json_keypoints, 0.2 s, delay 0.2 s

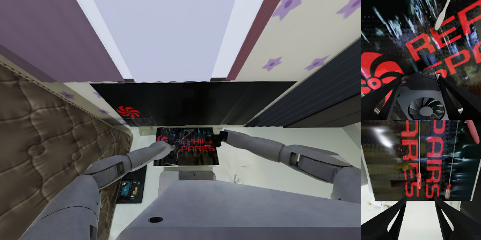R 417 -232 92, 0 20 -98, 100 2 0, 62. L 399 129 40, 20 -8 -98, -47 -88 -2, 82. Base. Camera 159 62 1027, 47 0 -88, 0 -100 0
{"right": {"points": [417.2, -256.5, 209.4, 375.6, -232.6, 91.9, 458.0, -231.3, 91.9]}, "left": {"points": [375.4, 138.2, 157.6, 375.7, 83.4, 39.3, 423.2, 173.7, 41.6]}, "base": [0.0, 0.0, 0.000]}

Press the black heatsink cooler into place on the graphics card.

{"right": {"points": [417.3, -256.7, 209.2, 375.3, -232.6, 91.8, 458.3, -231.3, 91.7]}, "left": {"points": [375.3, 137.0, 155.6, 383.4, 98.1, 37.7, 414.4, 156.1, 39.0]}}
